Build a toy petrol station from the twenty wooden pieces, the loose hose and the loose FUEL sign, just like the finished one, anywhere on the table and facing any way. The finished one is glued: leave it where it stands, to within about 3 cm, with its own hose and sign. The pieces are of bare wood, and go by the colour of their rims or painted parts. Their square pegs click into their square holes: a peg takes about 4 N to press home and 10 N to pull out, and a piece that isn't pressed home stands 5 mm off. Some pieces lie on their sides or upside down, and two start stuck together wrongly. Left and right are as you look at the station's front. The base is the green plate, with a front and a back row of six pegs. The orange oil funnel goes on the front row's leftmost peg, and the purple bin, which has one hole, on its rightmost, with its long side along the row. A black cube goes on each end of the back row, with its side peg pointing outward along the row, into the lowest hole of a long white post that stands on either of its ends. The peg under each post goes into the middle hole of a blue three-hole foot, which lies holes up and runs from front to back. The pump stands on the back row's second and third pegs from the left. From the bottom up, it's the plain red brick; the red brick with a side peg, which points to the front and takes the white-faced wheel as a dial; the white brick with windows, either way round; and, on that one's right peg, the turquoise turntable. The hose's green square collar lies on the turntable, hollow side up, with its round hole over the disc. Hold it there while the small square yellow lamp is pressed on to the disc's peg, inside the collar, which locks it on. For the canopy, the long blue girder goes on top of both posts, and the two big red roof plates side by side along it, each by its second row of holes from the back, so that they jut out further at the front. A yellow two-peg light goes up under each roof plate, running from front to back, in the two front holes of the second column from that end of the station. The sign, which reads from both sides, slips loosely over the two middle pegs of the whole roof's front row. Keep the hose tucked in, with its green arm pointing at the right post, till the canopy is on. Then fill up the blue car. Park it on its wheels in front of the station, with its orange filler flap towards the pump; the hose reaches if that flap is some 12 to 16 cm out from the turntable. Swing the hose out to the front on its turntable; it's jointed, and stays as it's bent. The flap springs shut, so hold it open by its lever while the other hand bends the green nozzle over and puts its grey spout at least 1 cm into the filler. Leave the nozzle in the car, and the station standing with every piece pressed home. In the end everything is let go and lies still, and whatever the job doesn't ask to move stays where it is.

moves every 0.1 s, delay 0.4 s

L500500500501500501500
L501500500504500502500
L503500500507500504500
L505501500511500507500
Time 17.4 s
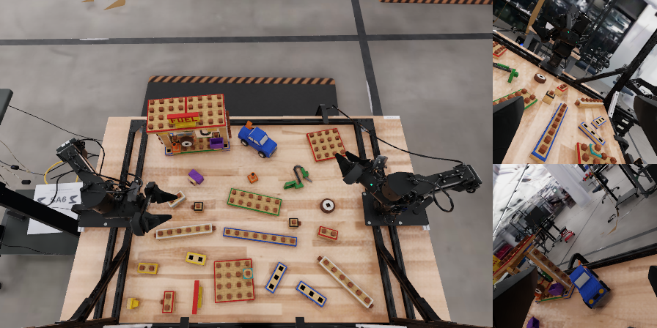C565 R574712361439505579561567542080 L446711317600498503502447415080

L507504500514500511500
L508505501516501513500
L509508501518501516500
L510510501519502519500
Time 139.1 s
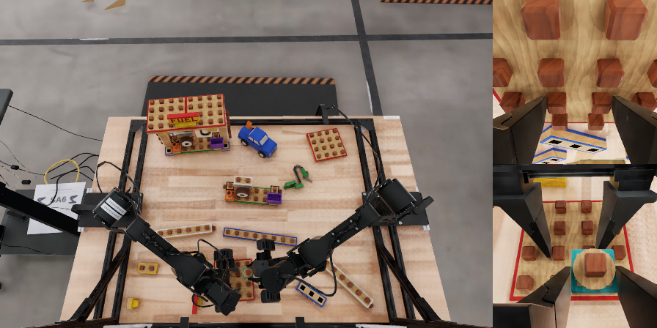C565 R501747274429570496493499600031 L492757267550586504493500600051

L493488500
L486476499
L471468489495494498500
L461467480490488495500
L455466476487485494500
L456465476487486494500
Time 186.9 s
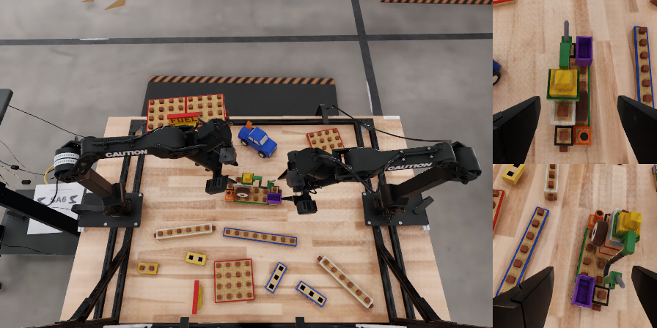C565 R524710330433574504487484598056 L491712344560579494493497400056

L484529474493501514500
L466555451489500527500
L443571436488499539500
L421571433491498548500
L404560441497497552500
L398543456505497550500
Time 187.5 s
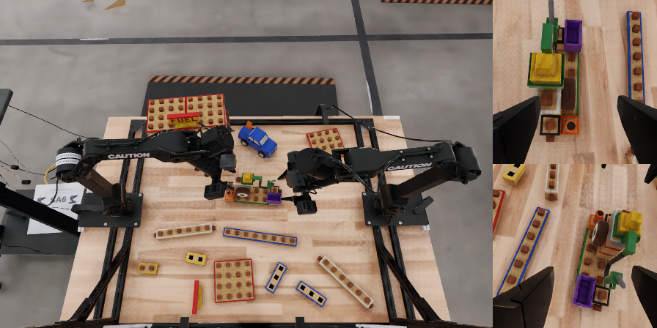C565 R524710330433574504487484598056 L487719337550586488493491401056

L406526472511498544500
L425512486513499534500
L454503495510499521500
L481500499504500508500
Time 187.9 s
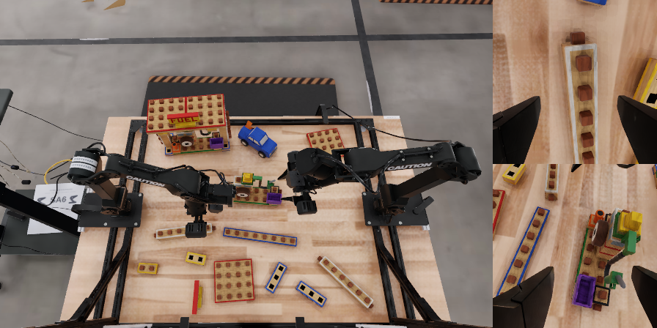C565 R525710330433574504487484598056 L455745312488597481507481402056

L496500500
hold
hold
hold
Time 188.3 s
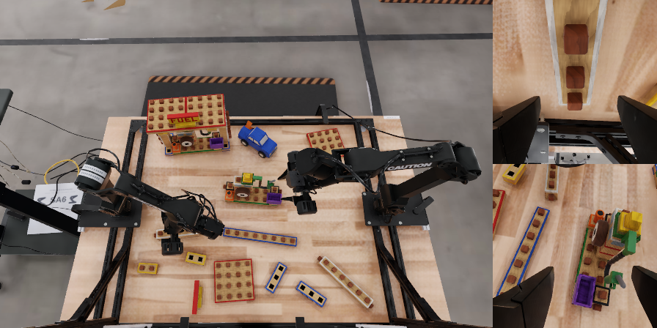C565 R525710330433574504487484598056 L430749306451587493513499401056

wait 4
L497505500500500500492
L494510500501500500492
L494511501501500500495
L495511500
L493512499
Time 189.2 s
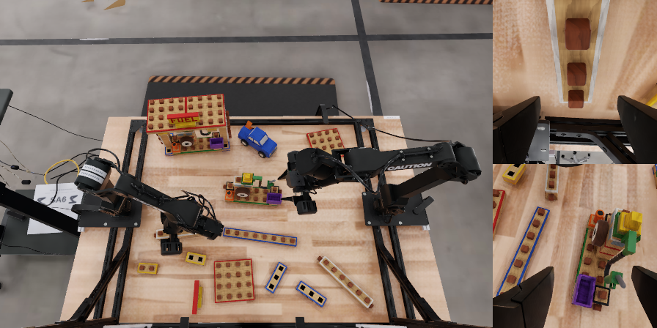C565 R525710330433574504487484598056 L429750306450586493513499401053

L492514499
L492514499
L495508499
L498503500500500501469
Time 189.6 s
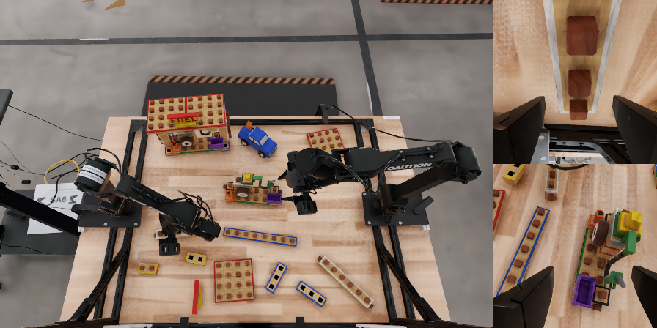C565 R525710330433574504487484598056 L427754306451587493512499401049

L500500500500500501469
L501500500500500500480
L500500500500500500487
L499500500500500500487
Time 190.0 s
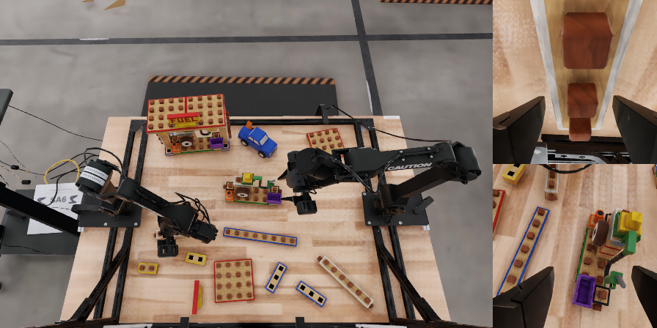C565 R525710330433574504487484598056 L424758306451587494512500401038

L500500500500500500487
L500482500
L500465500
L489453493498502492490
L478450487496505485490
L472449484496506482490
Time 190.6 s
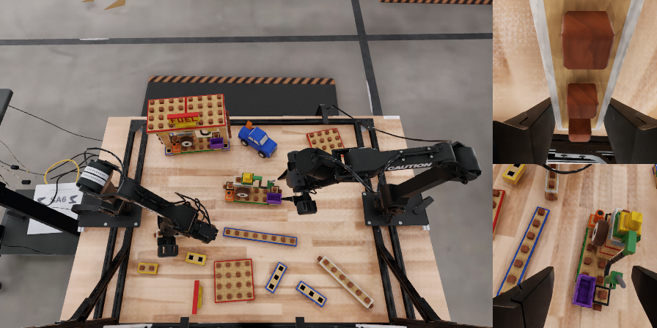C565 R525710330433574504487484598056 L424756306450587494512500401031

L472449484496506482490
L484470491497504489490
L495490497499501496490
hold
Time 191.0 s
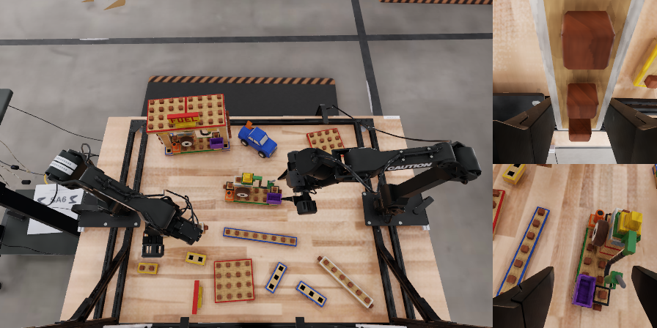C565 R525710330433574504487484598056 L418736302464593493506494400031

hold
hold
hold
L502500499
